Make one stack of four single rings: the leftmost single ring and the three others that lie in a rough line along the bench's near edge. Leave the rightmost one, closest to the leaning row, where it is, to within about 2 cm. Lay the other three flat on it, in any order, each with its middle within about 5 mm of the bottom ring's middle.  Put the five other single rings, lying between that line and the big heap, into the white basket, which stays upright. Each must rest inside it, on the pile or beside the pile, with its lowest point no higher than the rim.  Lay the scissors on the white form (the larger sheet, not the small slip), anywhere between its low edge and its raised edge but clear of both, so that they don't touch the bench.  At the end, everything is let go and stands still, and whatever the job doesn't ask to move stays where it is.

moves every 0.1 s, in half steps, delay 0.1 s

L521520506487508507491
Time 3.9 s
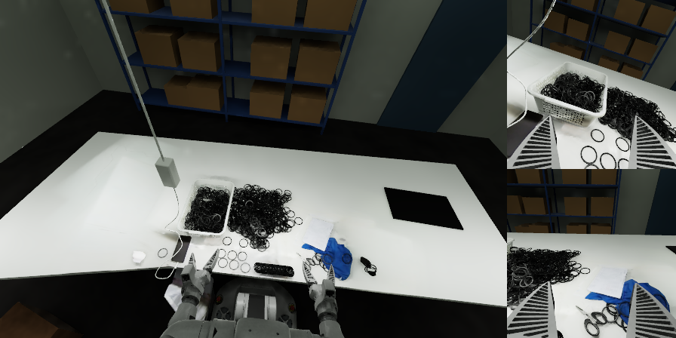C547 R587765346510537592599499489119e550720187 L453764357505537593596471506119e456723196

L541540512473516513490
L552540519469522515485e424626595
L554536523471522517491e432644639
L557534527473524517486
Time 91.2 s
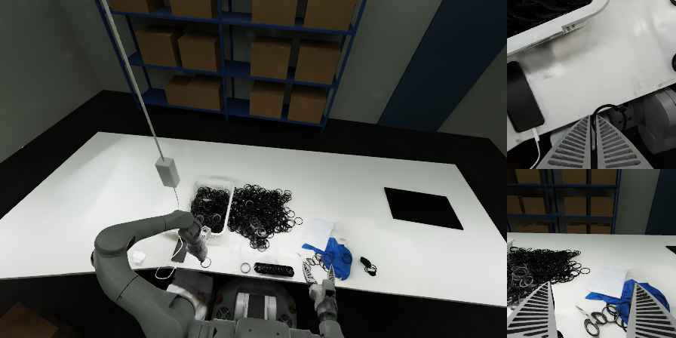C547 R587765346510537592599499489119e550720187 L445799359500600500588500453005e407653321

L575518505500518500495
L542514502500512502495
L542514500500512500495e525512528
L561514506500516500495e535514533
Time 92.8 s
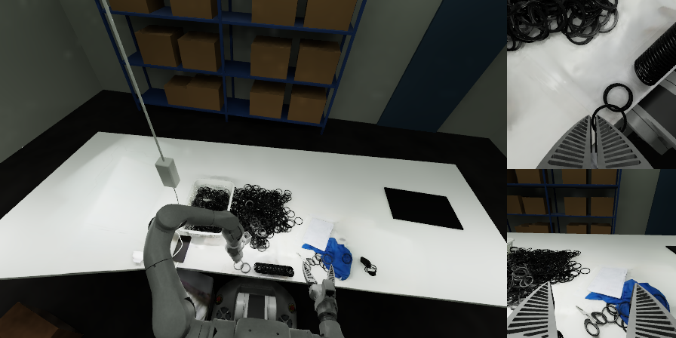C547 R587765346510537592599499489119e550720187 L489809362500600500565500424005e440661343

L536524499
L532518503
L526514504
L523510506
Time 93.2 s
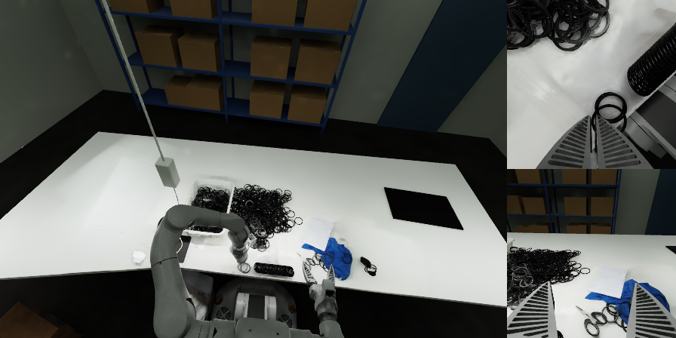C547 R587765346510537592599499489119e550720187 L495813361499600499565500424005e445664345

L519508506502502500495
L513506507
L507506505
L505508508
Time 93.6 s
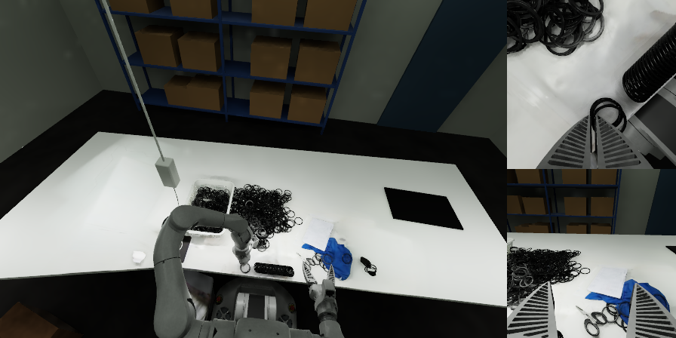C547 R587765346510537592599499489119e550720187 L497815361499600499564499423005e448666346

L503512508
L503510508
L503508506
L503506506
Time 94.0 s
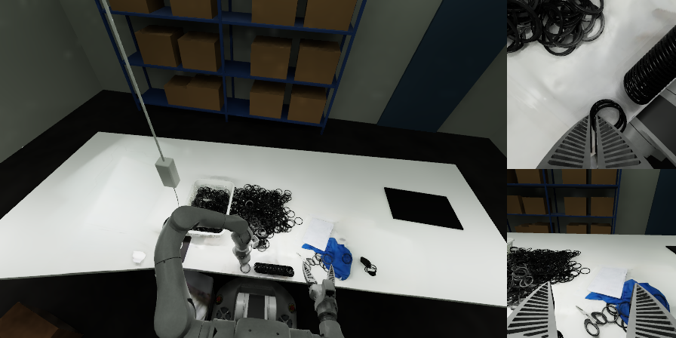C547 R587765346510537592599499489119e550720187 L497816361499600499564500423005e448667346

L503504506
L501502508
L501502508
L501500506
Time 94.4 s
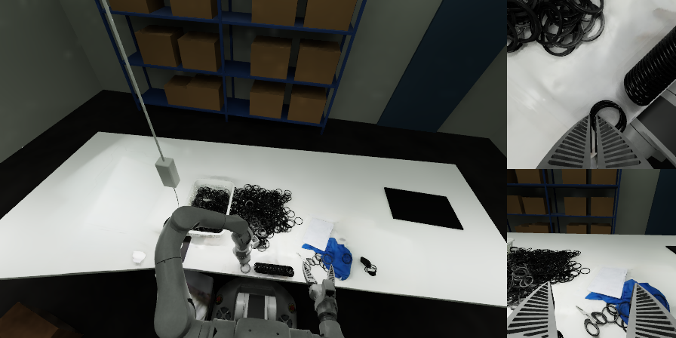C547 R587765346510537592599499489119e550720187 L497817361499600499564500423005e448667346

L501500506
L501500506
L501500506
L501500506
L501500506
L502500504
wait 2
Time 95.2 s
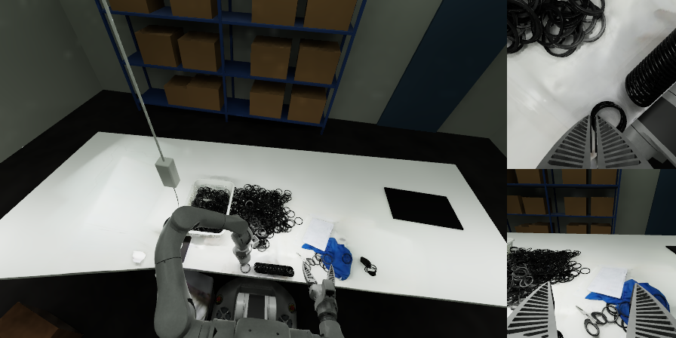C547 R587765346510537592599499489119e551723188 L497817361500600500564500423005e448667346

hold
R499518512488492495493 L500500502502500500517
R496534522475484492493 L500500502500500500517
R491534533471480491490 L498484502500500500514
R491530537471478491493 L498468502
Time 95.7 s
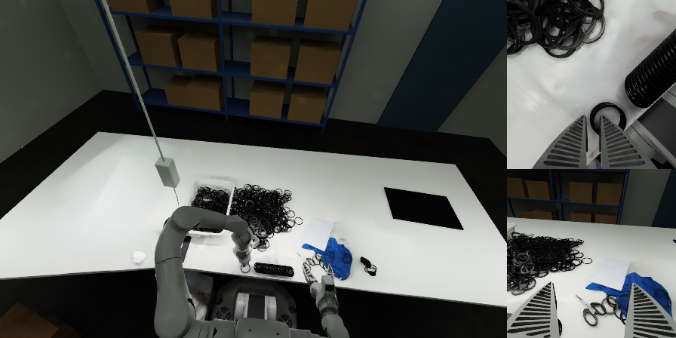C547 R586772348505551586600494498109e560735197 L498816362500600500564500423021e447666345

R493524535475480490489 L485448489500500500528
R497516534479484490493 L472436480500500500528
R499514528483486492500 L468438479500500500515
R502520526489484493493 L468438481502500502530
